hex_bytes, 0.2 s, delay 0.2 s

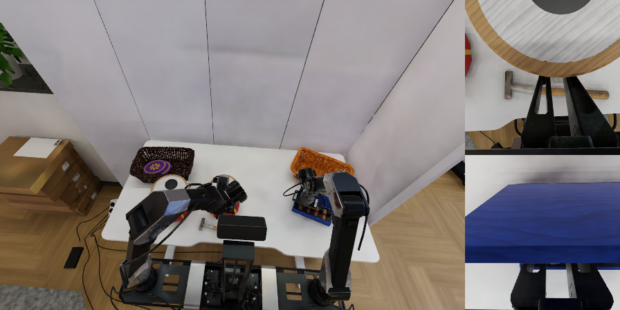R 354 899 462, 9 98 17, 90 -1 -43, 17. L -28 775 397, 3 87 48, 99 4 -14, 15. Camera 928, 2 76 65, 100 -2 0

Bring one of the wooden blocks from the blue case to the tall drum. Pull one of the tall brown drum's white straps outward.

7317636F16F19A0632F5C8017FD805800800800FFF
